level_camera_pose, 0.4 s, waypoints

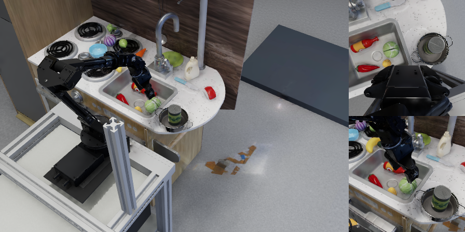R -94 843 876, 25 96 15, 57 -2 -82, 50. Camera 963, 0 74 67, 100 0 0
R476711469525596515557498418050

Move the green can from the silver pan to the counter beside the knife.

R490716457528594517552500415050
